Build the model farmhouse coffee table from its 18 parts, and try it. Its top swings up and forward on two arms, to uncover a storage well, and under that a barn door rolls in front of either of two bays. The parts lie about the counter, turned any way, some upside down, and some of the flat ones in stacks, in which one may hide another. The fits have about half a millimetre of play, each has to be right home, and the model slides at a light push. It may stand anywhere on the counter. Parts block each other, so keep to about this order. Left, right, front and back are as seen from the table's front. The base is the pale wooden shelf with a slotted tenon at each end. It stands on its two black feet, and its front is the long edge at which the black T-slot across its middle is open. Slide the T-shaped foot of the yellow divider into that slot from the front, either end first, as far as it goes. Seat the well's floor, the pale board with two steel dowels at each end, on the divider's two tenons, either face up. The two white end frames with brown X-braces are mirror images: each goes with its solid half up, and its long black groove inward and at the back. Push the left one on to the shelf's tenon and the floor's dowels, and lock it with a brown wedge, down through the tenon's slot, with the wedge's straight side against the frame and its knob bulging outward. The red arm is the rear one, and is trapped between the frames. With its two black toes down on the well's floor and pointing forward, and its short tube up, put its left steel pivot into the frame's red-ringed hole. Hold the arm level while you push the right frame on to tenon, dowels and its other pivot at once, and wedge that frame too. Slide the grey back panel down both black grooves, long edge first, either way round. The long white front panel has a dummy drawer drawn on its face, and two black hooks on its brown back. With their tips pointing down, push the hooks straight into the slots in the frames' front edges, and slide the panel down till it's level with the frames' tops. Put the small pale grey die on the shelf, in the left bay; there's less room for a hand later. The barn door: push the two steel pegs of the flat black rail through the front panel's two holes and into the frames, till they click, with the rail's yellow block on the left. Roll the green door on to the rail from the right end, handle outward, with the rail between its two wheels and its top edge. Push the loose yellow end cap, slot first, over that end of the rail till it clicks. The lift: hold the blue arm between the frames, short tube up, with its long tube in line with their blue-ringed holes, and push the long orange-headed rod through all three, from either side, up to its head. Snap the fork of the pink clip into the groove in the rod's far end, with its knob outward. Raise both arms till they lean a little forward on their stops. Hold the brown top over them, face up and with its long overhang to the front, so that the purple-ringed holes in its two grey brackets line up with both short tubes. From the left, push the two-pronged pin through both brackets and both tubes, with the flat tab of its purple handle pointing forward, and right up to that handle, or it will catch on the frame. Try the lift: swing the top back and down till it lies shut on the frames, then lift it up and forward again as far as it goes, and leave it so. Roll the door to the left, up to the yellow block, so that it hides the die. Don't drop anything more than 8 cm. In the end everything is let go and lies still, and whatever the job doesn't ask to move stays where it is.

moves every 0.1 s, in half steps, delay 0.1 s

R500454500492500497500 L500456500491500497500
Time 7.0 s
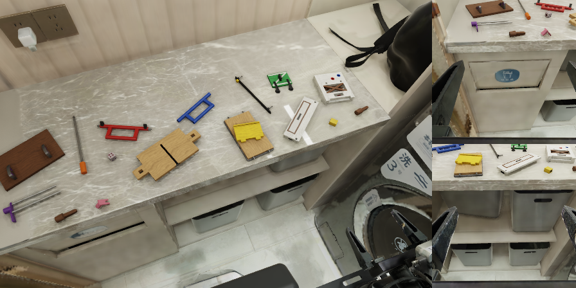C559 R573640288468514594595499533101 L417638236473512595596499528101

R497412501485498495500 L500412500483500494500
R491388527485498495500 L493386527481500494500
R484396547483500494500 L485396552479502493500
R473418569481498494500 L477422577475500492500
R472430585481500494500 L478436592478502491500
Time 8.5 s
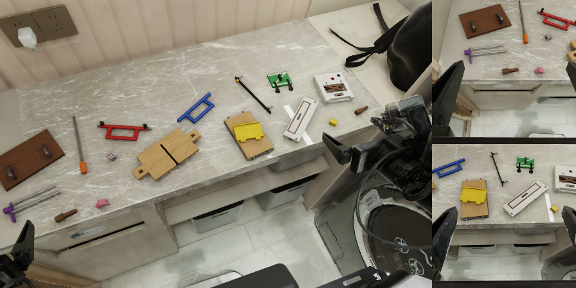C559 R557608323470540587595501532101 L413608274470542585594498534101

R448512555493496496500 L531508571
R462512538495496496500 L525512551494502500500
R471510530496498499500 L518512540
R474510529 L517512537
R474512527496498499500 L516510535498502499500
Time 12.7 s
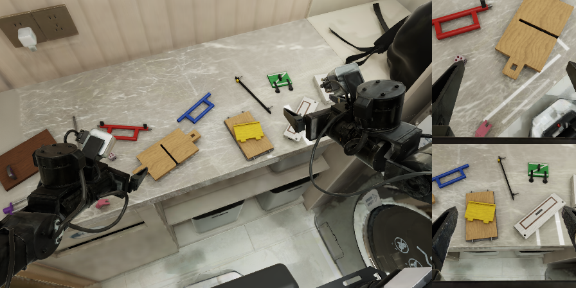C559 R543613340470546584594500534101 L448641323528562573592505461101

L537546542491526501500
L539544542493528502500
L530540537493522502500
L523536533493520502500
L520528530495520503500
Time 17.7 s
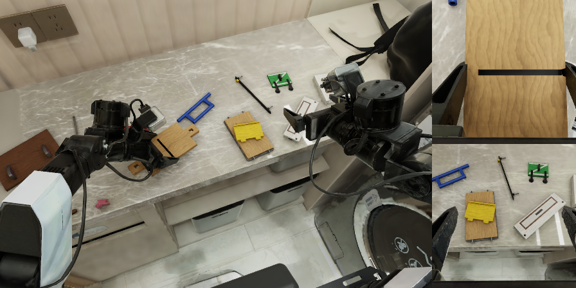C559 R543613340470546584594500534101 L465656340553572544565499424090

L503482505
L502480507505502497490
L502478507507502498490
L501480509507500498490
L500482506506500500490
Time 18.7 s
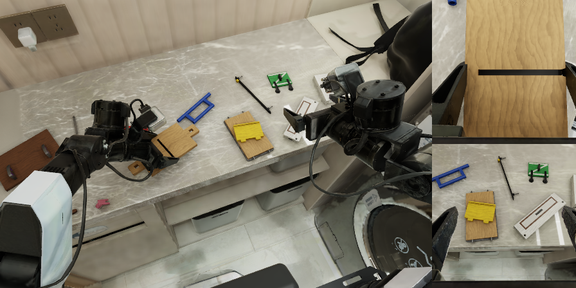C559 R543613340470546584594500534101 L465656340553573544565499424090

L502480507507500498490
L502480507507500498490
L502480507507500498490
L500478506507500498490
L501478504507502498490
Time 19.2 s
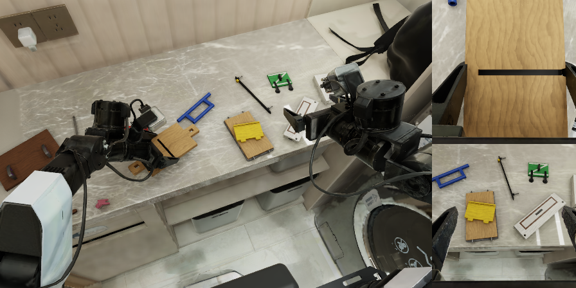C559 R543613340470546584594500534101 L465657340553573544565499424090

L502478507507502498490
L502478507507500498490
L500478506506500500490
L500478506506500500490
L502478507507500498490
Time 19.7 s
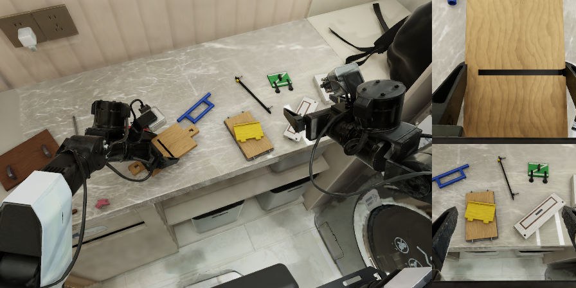C559 R543613340470546584594500534101 L465657340553573544565499424090

L502478507507502498490
L502478507507502498490
L502478507507500498490
L502480507507500498490
L502480507507502498490
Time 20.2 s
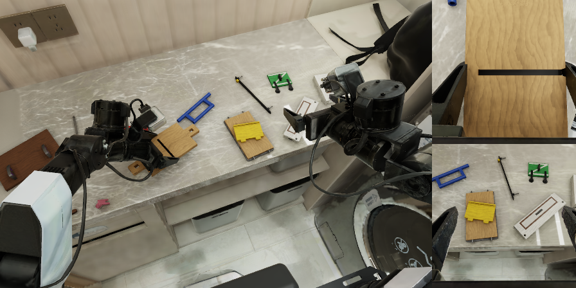C559 R543613340470546584594500534101 L465657340553573544565499424090

L502478507507502498490
L502480507507500498490
L500480506
L500480506506500500490
L500478506506500500490
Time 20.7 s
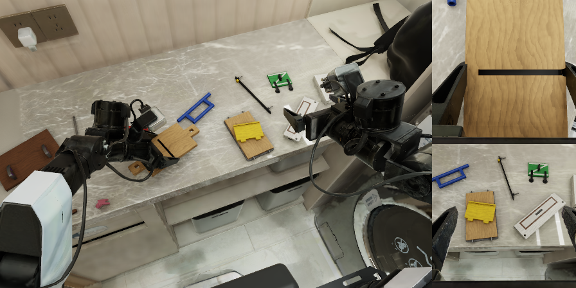C559 R543613340470546584594500534101 L465657340553573544565499424090

L502478507507502498490
L502478507507502498490
L500482487507514498490
L496488467507528498490
L495492458505532497490
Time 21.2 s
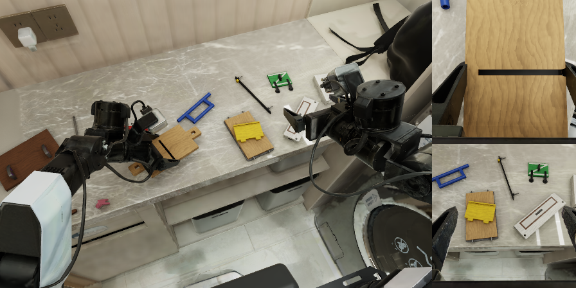C559 R543613340470546584594500534101 L467657336558572538556499417090

L490490465505526497490
L494486479504516499490
L498492487504518499490
L499498491507522498490
L497502495505518497490
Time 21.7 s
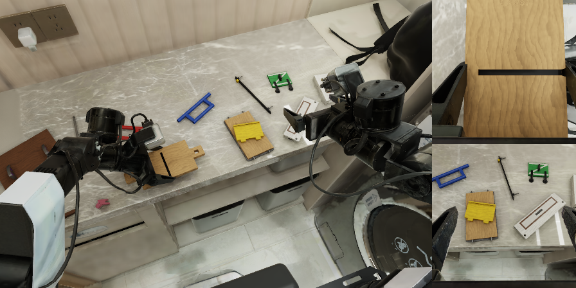C559 R543613340470546584594500534101 L467658328565571526537500407090

L494506500503508497490
L496502507
L496500507
L498502506
L498502506
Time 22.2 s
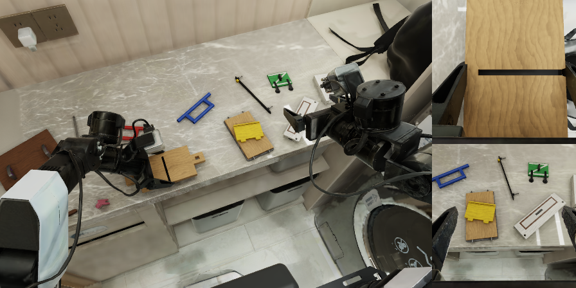C559 R543613340470546584594500534101 L466663328566571523534499406090

L497496508
L496492507
L497488508
L497486508
L497486508
L497486508
L497486508
L497486508
L497486508
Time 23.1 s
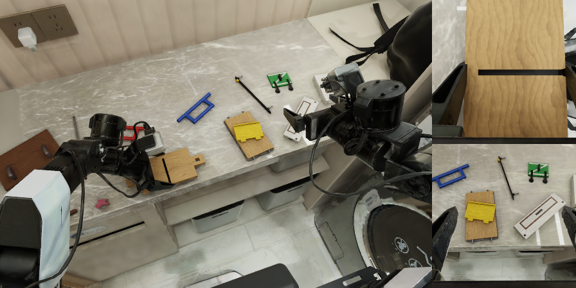C559 R543613340470546584594500534101 L466664328567571523534498406090

L496488505
L499488504
L499490502
L499492502
L499492502
L499492502
L499492502
L499494502
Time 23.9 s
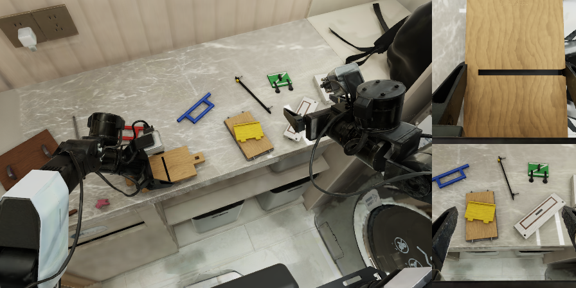C559 R543613340470546584594500534101 L466663328567570524534500406090

L499494502
L499494502
L499494502
L499496502
L499496502
L499496502
L500496500
L499496502
L499496502
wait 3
L498504499
L498508499
L500512500
L500514500
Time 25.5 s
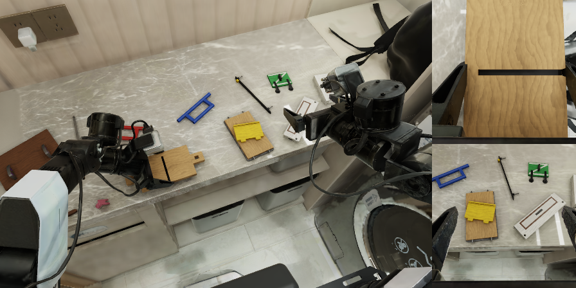C559 R543613340470546584594500534101 L466663329567570525534501406090

L500512500
L501508498
L501504498
hold
hold
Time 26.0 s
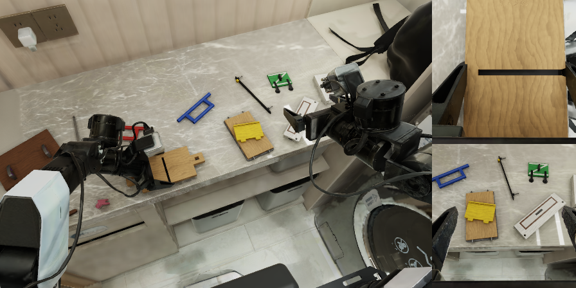C559 R543613340470546584594500534101 L466664329567570524534500406090

hold
hold
L500496500500500500514
L500492500500500500512
L500494500500500500510
L499506497
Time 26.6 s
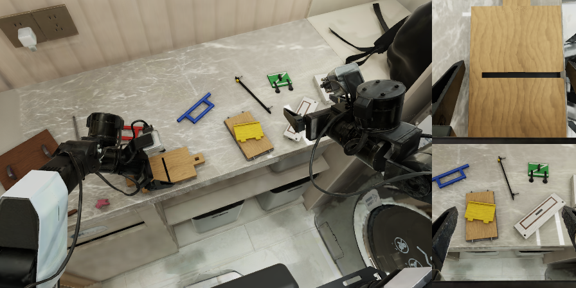C559 R543613340470546584594500534101 L466661329568569526534503406101

L497514495
L497516495
R496514505497484497463 L488492492
R491528510496468494463 L477468488
R494538519497466495477 L479464493502488494500
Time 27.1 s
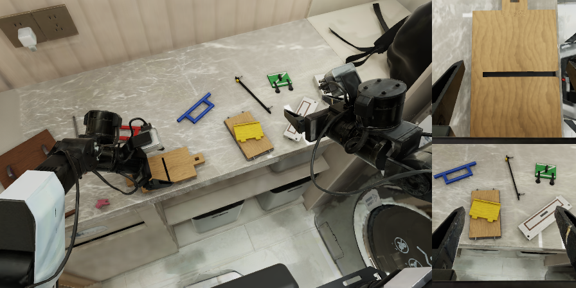C559 R541614340460547579589499546069 L465658328568569525533501406101

R491544520497466497495 L487466500509478486500
R490548524497466497500 L511482497510474482487
R487546525497466495500 L529492501510472482487
R485552527497468495500 L547500505510474482493
R482552528497466495500 L561504512509474480500
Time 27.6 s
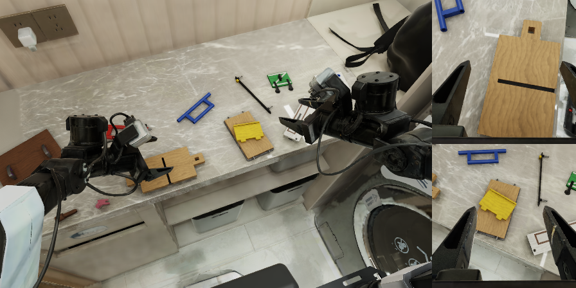C559 R536625344438550560568496573065 L467648332569552550556506417088

R480554527497466495500 L568514518508474482500
R482554528495468496500 L572522519508476482500
R491538516495480496500 L552524509504486489500
R492536518495480496500 L552534509501486490500
R484538518499472497500 L558524521505476485500
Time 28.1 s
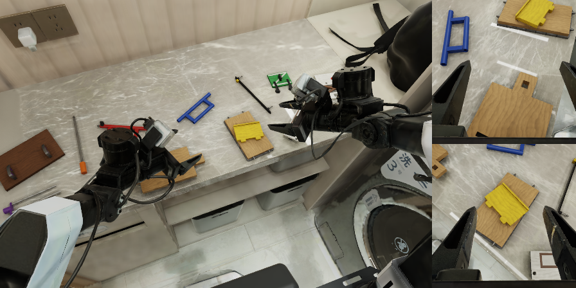C559 R530636349425553540545495589065 L480646338563535569572504431088

R489536520497480497500 L554524514503486491500
R490542518495478496500 L559528511504486489500
R485538520499470497500 L560520524508474484500
R489530520497480497500 L550522514506486489500
R490536518495478496500 L552526509504486489500
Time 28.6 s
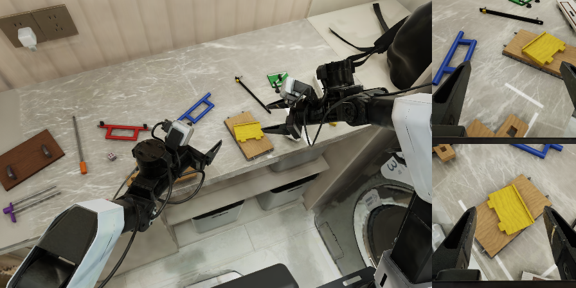C559 R526646353420556521523496597065 L494646343555520581583500444088

R486532516499472497500 L539518517505476485500
R490528518496482499500 L537518508504486489500
R490526511495482496500 L526526498
R489520509499478497500 L506524500
R488516511498480499500 L499520502
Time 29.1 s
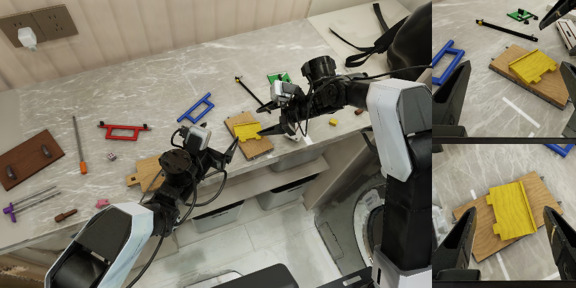C559 R523651356419558504501495600065 L500646345548512587588495452088

R491518508496484499500 L500518500
R492514506499486497500 L498518499
R492512506499486497500 L498520499
R492512506498484499500 L500520500
R494514506498484499500 L500520500
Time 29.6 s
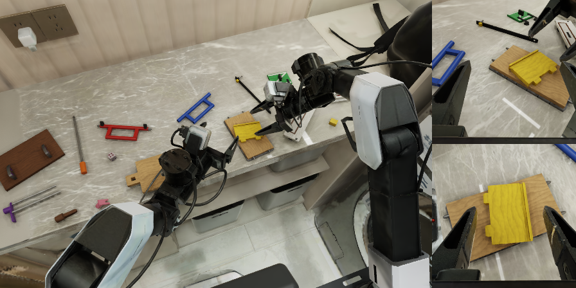C559 R521655357420559491486496599065 L500645346548511587588495452088

R494512506499486497500 L498522499
R496506505498492499500 L498522499
L500520500
L500520500
L498522499
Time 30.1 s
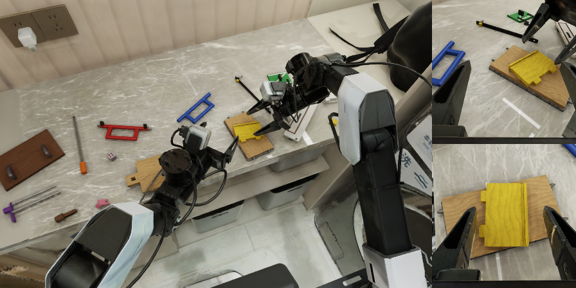C559 R520657358421560486480497598065 L500645346548511587588495452088

L498520499
L500520500
L500520500
L498522499
L498522499
L500522500
L500520500
L498520499
L498520499
L500522500
L500522500
L498522499
L498520499
L498522499
L498522499
L500520500
L500520500
L498522499
L498522499
L498522499
L500520500
L500520500
L500518500
L500518500
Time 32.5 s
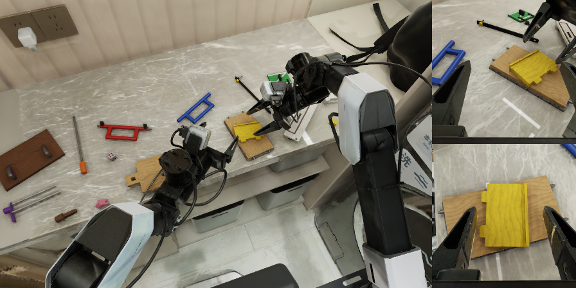C559 R520657358421560485480498598065 L500646346548512587588495453088

L501518498
L500516500
L500516500
L500514500
L500514500
L498516499
L500514500
L500514500
L500514500
L500514500
L500514500
R492512497501502498500 L500514500
R487524496 L501512498
R484530492 L501506498
R484528492501500498500 L500504500
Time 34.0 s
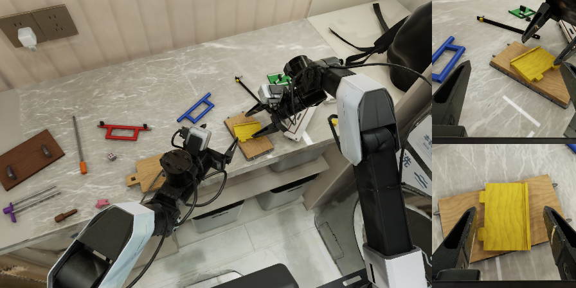C559 R518661357421560486481497598065 L499647346547513587588495453088

R487522494
R489514494
R492508497
R496502501
hold
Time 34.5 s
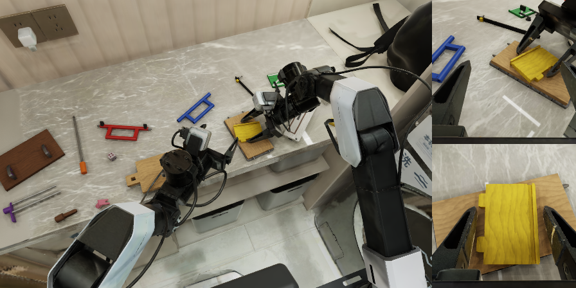C559 R517664356421560486481497598065 L499648346547513587588495453088

hold
R500502500501500498460
R500502500501500498460
R498500499500500500460
R498500499500500500460
